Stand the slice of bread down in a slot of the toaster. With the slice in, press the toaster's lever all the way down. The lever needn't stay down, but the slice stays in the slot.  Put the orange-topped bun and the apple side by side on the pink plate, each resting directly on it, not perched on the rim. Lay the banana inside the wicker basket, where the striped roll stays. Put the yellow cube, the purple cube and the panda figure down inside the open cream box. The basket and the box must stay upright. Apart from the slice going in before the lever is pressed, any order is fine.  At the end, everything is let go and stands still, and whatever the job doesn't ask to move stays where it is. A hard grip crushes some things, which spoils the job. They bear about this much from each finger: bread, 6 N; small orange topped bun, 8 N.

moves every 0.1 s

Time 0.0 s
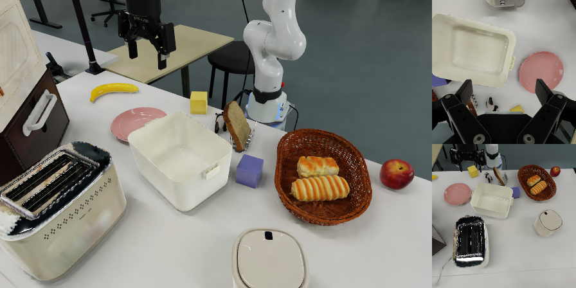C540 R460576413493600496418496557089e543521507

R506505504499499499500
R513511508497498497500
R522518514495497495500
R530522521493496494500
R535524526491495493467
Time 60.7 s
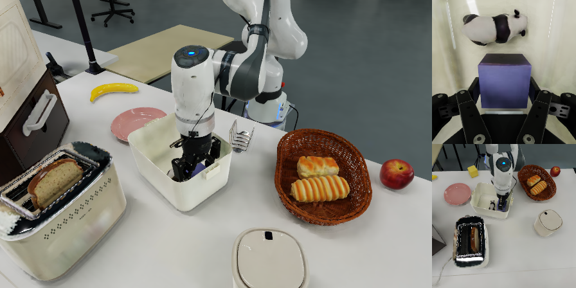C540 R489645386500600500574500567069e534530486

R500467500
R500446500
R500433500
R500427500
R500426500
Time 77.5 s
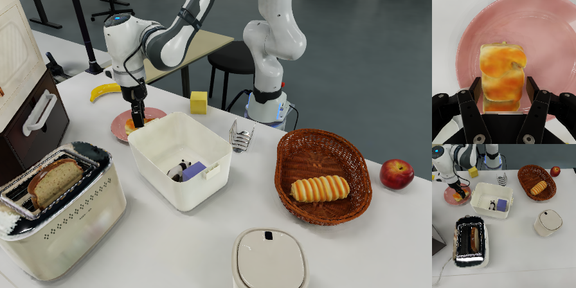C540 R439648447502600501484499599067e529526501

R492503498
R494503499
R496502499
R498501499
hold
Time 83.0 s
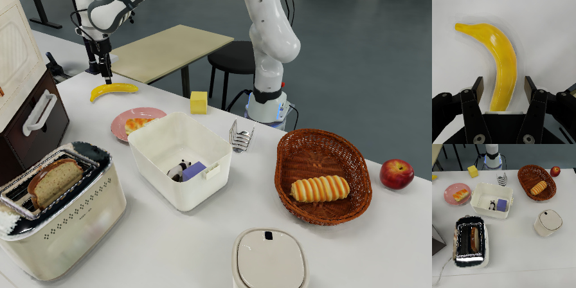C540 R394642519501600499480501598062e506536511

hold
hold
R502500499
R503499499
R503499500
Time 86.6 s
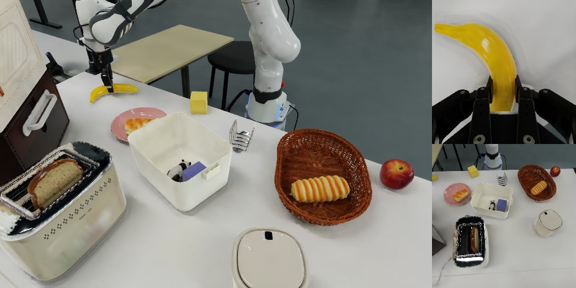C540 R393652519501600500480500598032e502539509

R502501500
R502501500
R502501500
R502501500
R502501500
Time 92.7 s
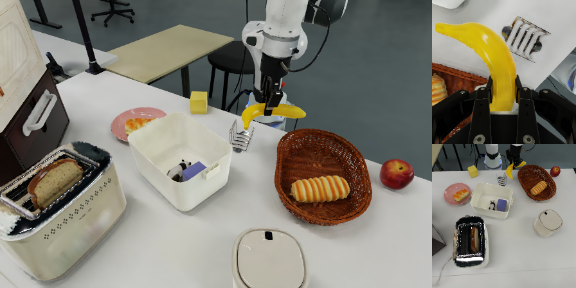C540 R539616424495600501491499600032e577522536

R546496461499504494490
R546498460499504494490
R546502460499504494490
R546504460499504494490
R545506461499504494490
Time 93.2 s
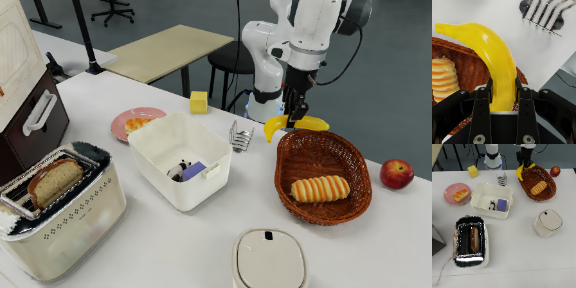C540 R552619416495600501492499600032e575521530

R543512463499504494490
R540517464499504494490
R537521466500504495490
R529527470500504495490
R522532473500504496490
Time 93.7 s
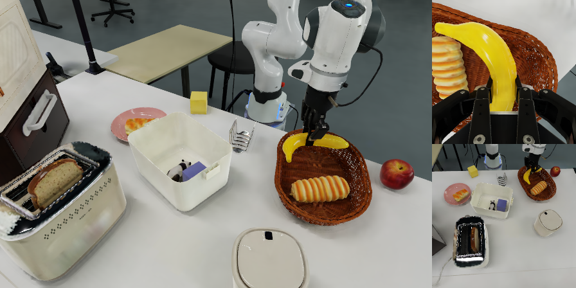C540 R566631407497600500494500600032e570520519

R515526478500504496490
R508526482500503496490
R504525486500503497490
R501517488500503497490
R501515489500504498490
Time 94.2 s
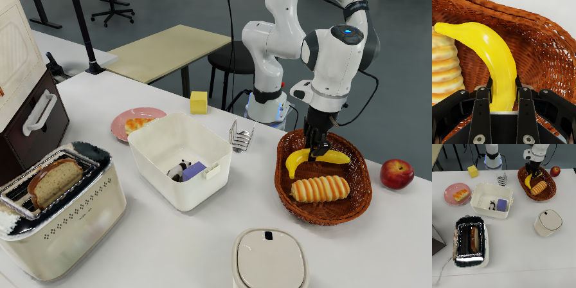C540 R569642405499600500494500600032e564520510

R500513489500504498490
R500509489499504498490
R500508489499503498490
R499507489499503498490
R499504490500503499490
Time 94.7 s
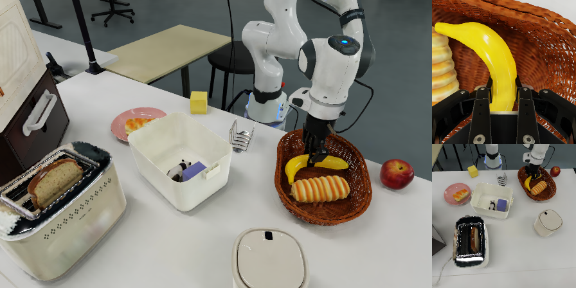C540 R569647404499600500494500600032e562520507

R499504490500504499490
R499504490500504498490
R499502489499504498490
R498502490499504498490
R498502490499504499490
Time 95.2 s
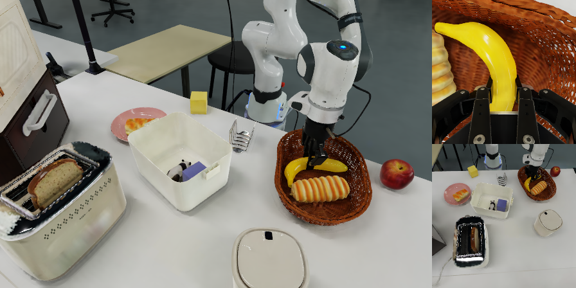C540 R569650404500600500494500600032e560520505

R498502490500503499490
R499501490500503499490
R499501490500504498490
R499502490500504498490
R499502490500504498490
R499503490500504498490
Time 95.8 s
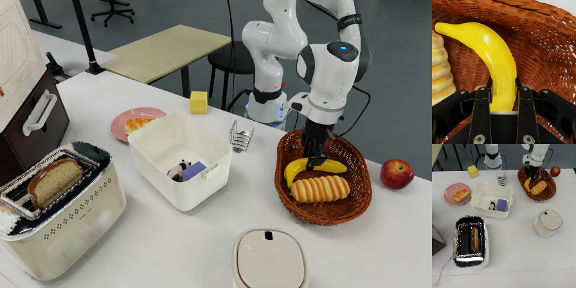C540 R569650404499600500494500600032e560520504

R499503491500504498517
R499503491500504498517
R499503491500504498517
R499502491500504498509
R499500491500503498500
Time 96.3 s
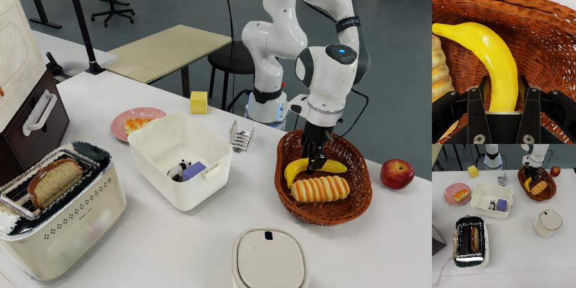C540 R569652404500600500496500600048e559520503

R499497492
R499495493
R500495496
R500497500
R501498502
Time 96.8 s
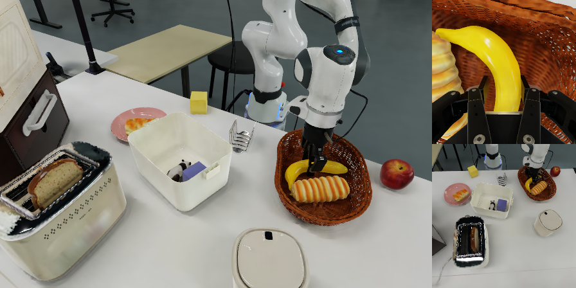C540 R568651401501600499497501600048e558521501

R500499503
R500499504
R500499504
R501499503
R501499502
R500498501
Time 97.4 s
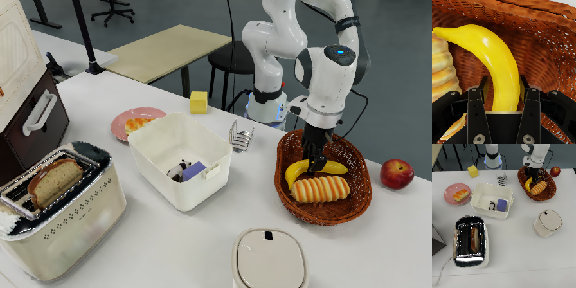C540 R569651402501600500497500600048e558521501

hold
hold
hold
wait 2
R500478501500496501500
R501456501500493501500
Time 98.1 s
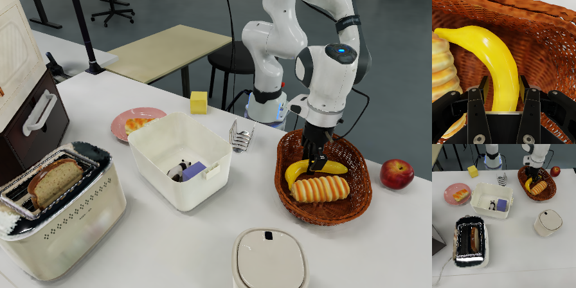C540 R568649402500600500496500600048e559521503

R509443499501485502500
R516439498500479502500
R528450496501476502500
R535462496501475501500
R541476493503475500540
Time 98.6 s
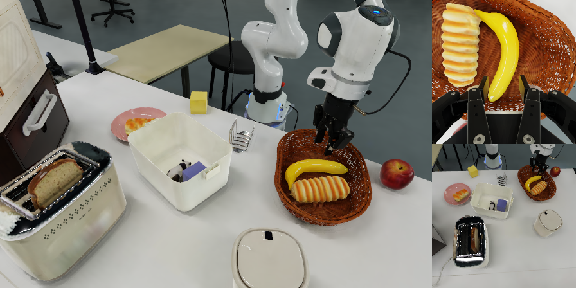C540 R576629401495600501472498596049e565519511

R543486491503474500540
R545493488504474501540
R547499486505474500527
R549504484505474499514
R551507483506474498500
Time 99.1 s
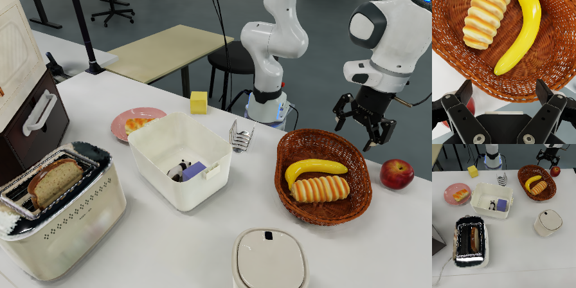C540 R592624399489599501445493583090e564520506

R551510482507474498500
R553511482507474498500
R554513482507474498500
R555514482508474498500
R552515483508476498500
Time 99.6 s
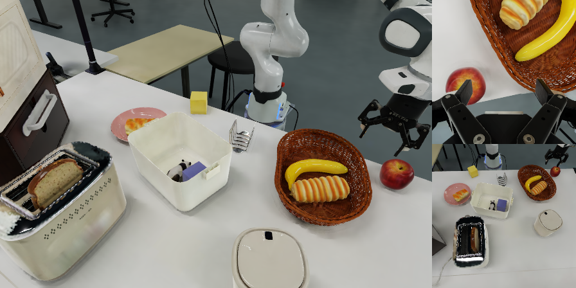C540 R609626395484599502424486563090e560524492

R548514484508478497500
R542514485507481496500
R536512487506484496500
R530511489506486497500
R526510490505488497500
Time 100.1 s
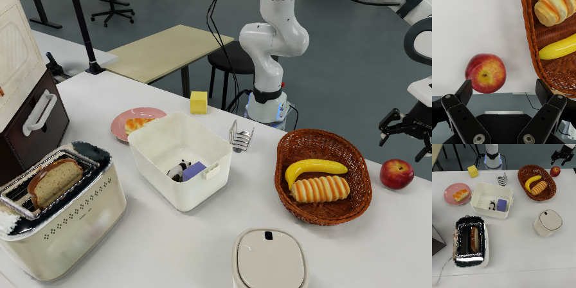C540 R620628392483598504414483548090e560530480

R523509491504489497500
R518508493504492497500
R516508493504492497500
R515507494503492498500
R516508493503492498500
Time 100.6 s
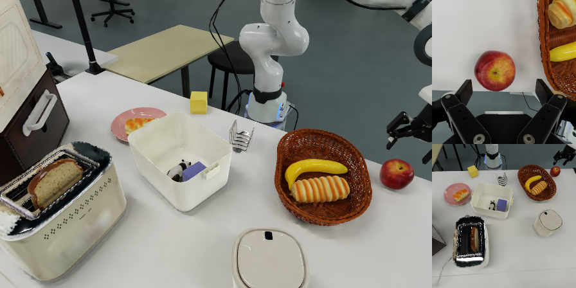C540 R624629390482598505411482541090e561533476

R517508494503492498500
R514508495503493497500
R511507495503495497500
R508507495503496497500
R507506496502496497500
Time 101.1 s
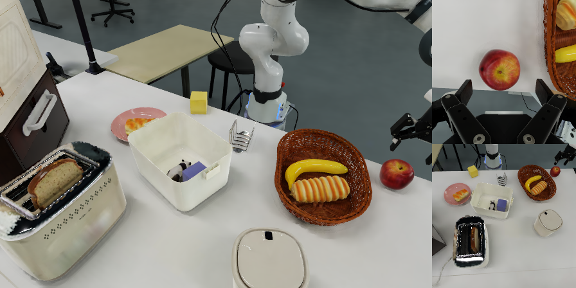C540 R626630390482598505409481537090e562534474

R508506496502496497500
R508506497502496497500
R508506497502497498500
R506505497501498498500
R504503498
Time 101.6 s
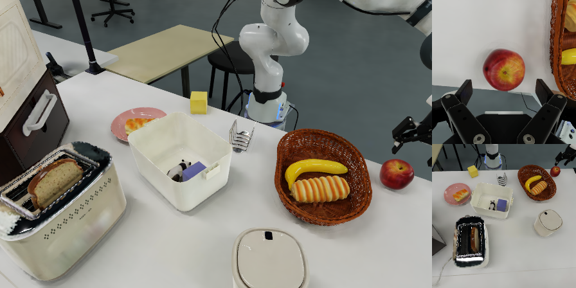C540 R628631389484598507408482534090e562536472

R501501498
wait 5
R499502501
R499506501
R496520503
R493531504
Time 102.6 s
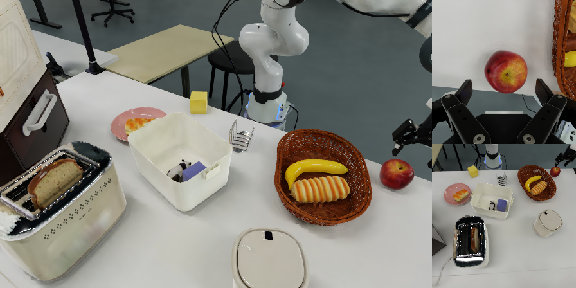C540 R628633388484599506407483534090e562536471

R493532505
R494532506
R496528505
R497522504
R497520504
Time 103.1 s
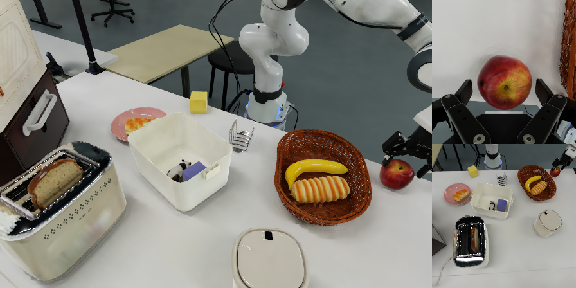C540 R626643389484599507407483532090e561537470

R498518504
R499515504
R499514504
R499513503
R499512503
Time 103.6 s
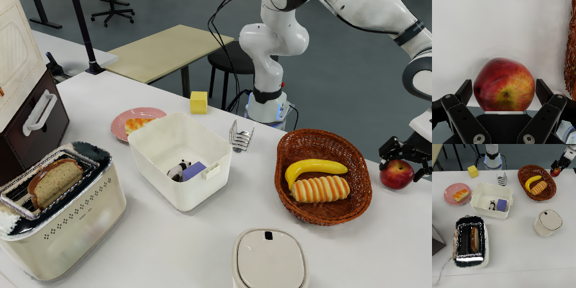C540 R625647389484598507407483532090e561538469

R499512503
R500511504
R500510504500503500500
R500508503500503500500
R500507503499503500500
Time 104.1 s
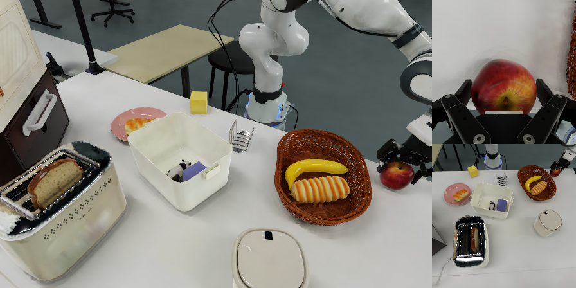C540 R625649390484598507407483532090e561538468

R500507503499503500500
R501506503
R500506503
R500506503
R500506503
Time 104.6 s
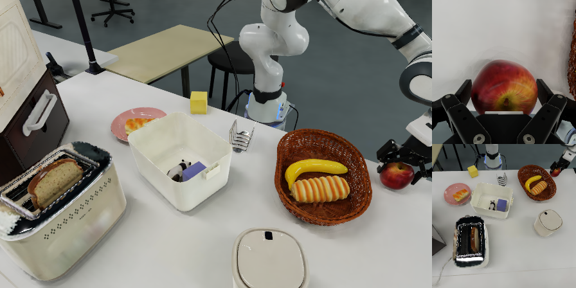C540 R625649390484599507407483532090e561538468

R500505503
R500504502500501500460
R500502501500501500460
R500501500500500500460
R500502500500500500460
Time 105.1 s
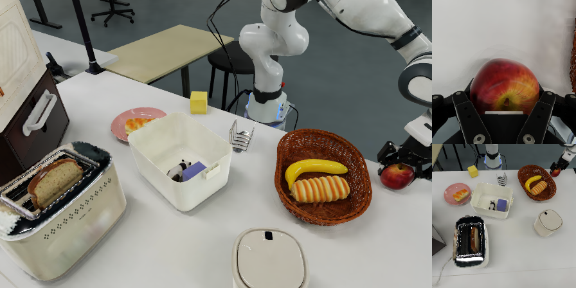C540 R625650390484599506408483534075e561538468

R500502500500500500460
R500502500500500500460
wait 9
R501496500
R501491500
R504476499
R506461498
R499441501501499500490
R491424507
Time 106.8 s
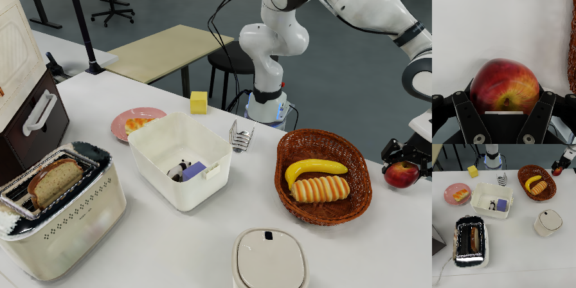C540 R626645388485599505408484535075e561537470

R473421516502497501490
R473437517502496501490
R461445523502496501490
R456459529502496501490
R451467532503496501490
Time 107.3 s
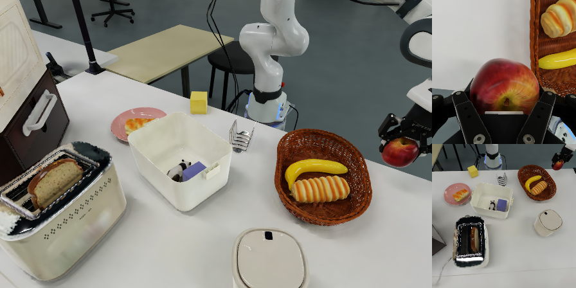C540 R616627391485599505407484534075e560529482

R449470533502496501490
R450474532501496501490
R451478531500495501490
R451480530499495501490
R451483530499496501490
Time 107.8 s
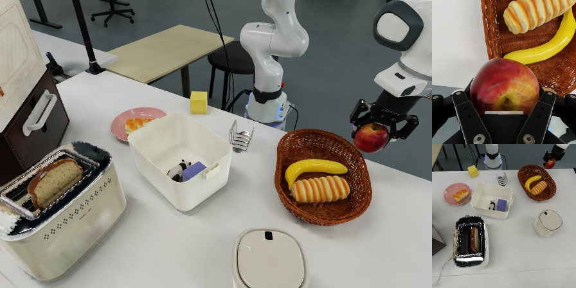C540 R599622398485599507406483531075e562522499

R451485529499496501490
R452486529499496500490
R452488528499496500490
R453489528499496500490
R454490527499496500490
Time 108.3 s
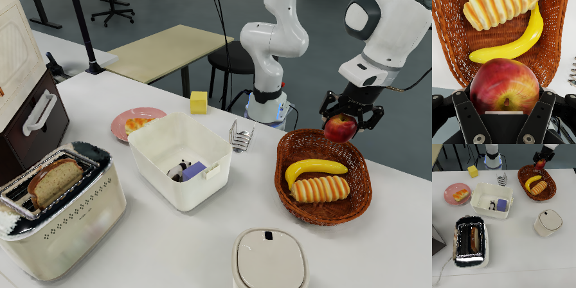C540 R582621405484598507406482529075e565519512

R455490527499496500490
R456491527498496499490
R457491526498496499490
R456491526499496499490
R456491526499496499490
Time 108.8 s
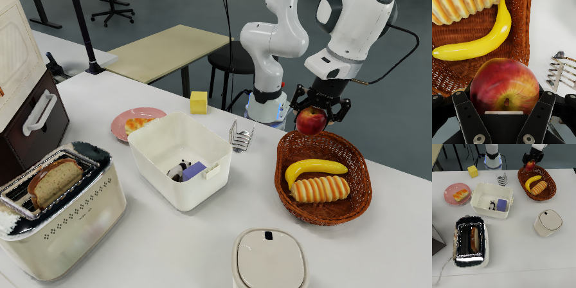C540 R565620413483598506405482527075e568519523

R458492525499496499490
R458492524499496499490
R459493524499496499490
R459493523498496499490
R458492523498496499490
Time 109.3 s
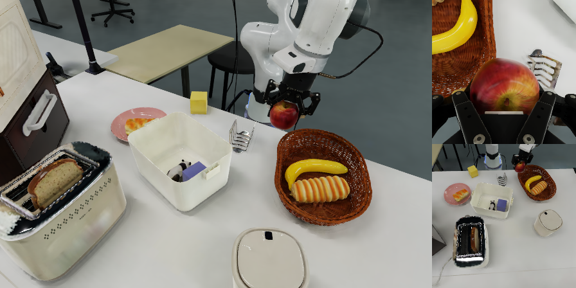C540 R548620420483598506405482525075e570520531

R457492523499496499490
R457492523499496500490
R457492522499496500490
R456492522499495501490
R455492522499495501490
